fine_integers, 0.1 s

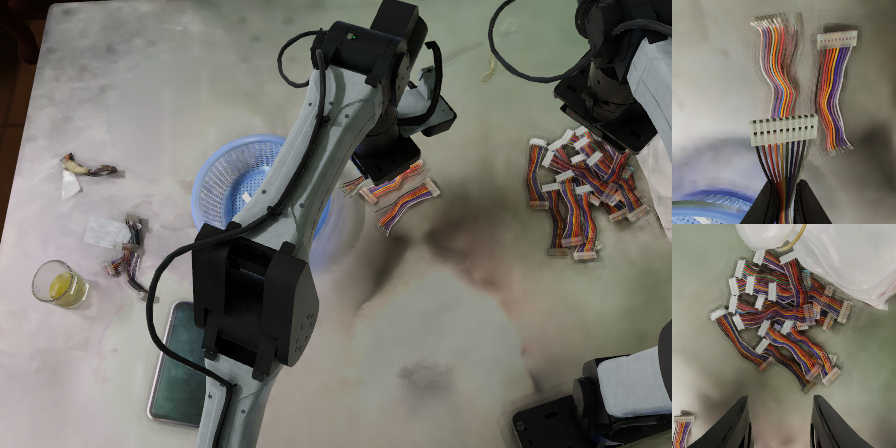R 276 -320 193, 10 -22 -97, -90 -44 0, 31. L 366 -82 89, 3 -1 -100, -96 -27 -2, 11. Camera 2 -2 864, 37 -1 -93, -30 -95 -11
27569,-31998,19289,25433,-15831,3071,3066,36600,-8228,8922,-24922,18962,-376,1117

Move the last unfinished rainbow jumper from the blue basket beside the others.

27570,-31997,19296,25433,-15832,3078,3172,36021,-9955,5992,-25491,18304,180,0
